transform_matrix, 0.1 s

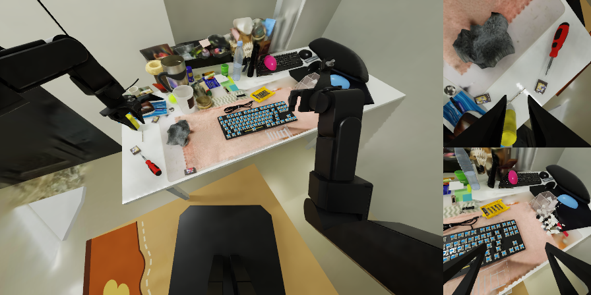R 601 -279 146, 82 -11 -56, -4 -99 13, 99. L 528 337 89, -15 -22 -96, -91 40 5, 35. Base. Camera 219 26 447, 50 0 -86, -1 -100 0
right matrix: 0.570 -0.037 0.820 0.601 0.089 -0.990 -0.107 -0.279 0.817 0.134 -0.562 0.146; gripper: 0.099
left matrix: -0.378 -0.914 -0.147 0.528 -0.889 0.403 -0.220 0.337 0.260 0.048 -0.964 0.089; gripper: 0.035
base: 0.000 0.000 0.000

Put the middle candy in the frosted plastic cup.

right matrix: 0.570 -0.037 0.821 0.601 0.088 -0.990 -0.107 -0.279 0.817 0.133 -0.562 0.146
left matrix: -0.463 -0.876 -0.138 0.513 -0.844 0.483 -0.234 0.347 0.272 0.008 -0.962 0.083; gripper: 0.043
